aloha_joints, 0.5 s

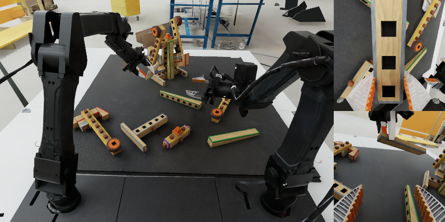R joints 13 99 36 47 -53 -30, 370 -89 188, 45 88 -16, 87 -40 28, 63. L joints -10 123 113 -66 39 -16, 442 91 204, 6 -66 -75, -2 -75 66, 31. Camera -218 11 557, 77 0 -64, 1 -100 1
[-0.167, 2.154, 1.981, -1.145, 0.682, -0.285, 0.34, 0.227, 1.734, 0.626, 0.812, -0.930, -0.523, 0.70]

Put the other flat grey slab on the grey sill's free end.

[-0.228, 2.065, 1.947, -1.151, 0.880, -0.756, 0.21, 0.309, 1.753, 0.604, 1.116, -0.879, -0.542, 0.70]
